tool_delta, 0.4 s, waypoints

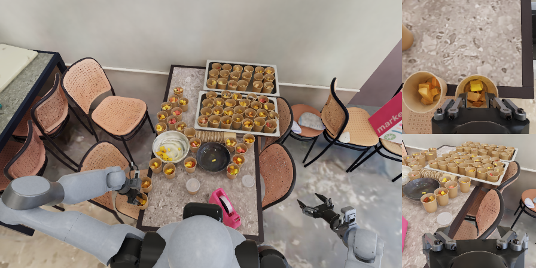R 486 1037 369, -24 60 76, 95 -1 31, 90. L -282 1240 415, 21 98 -1, -4 0 -100, 33. Camera 1298, 2 83 56, 100 -2 0

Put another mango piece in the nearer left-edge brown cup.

L503498484500500500499
